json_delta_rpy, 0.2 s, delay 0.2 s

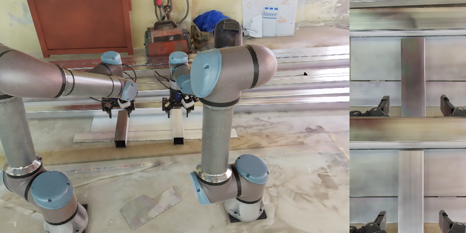R 440 -135 101, 0 0 -100, -9 -100 0, 80. L 464 133 108, 0 0 -100, -8 -100 0, 80. Camera -624 13 1000, 76 -9 -64, -12 -99 0

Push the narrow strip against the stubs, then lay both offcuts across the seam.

{"right": {"position": {"x": 0.2, "y": 0.5, "z": 0.3}}, "left": {"position": {"x": 0.0, "y": 0.0, "z": -1.2}, "rotation": {"roll": -0.1, "pitch": -0.1, "yaw": 0.0}}}
